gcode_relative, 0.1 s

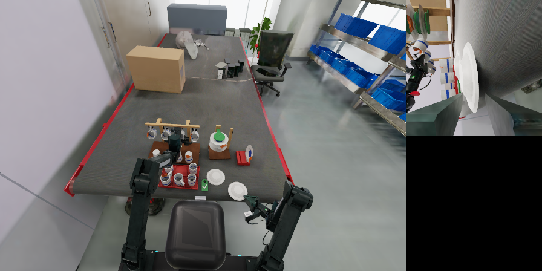R 331 -245 6, 66 71 -25, -17 -18 -97, 30. L 648 177 160, 95 1 -32, -1 100 1, 56. Camera -72 11 930, 69 1 -72, 6 -100 3

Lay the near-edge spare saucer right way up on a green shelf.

T1 G91 G1 X-0.5 Y-0.3 Z0.3 A0.0 B0.0 C0.0 S26.1
T2 G91 G1 X0.0 Y0.0 Z0.0 A0.0 B0.0 C0.0 S39.8
